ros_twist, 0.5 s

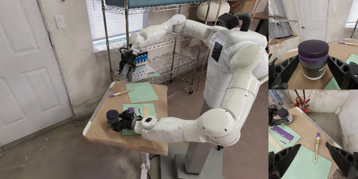R 592 -133 176, 36 35 -86, 71 -70 1, 81. L 594 182 45, 88 -40 -25, -42 -91 0, 73. Camera 386 803 666, 11 -83 -54, -99 -13 0

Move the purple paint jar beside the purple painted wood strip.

right_twist: {linear: {x: 0.000, y: 0.001, z: 0.000}, angular: {x: 0.00, y: 0.00, z: 0.00}}
right_gripper: {position: 0.080}
left_twist: {linear: {x: -0.001, y: 0.007, z: -0.021}, angular: {x: 0.00, y: 0.00, z: 0.00}}
left_gripper: {position: 0.055}
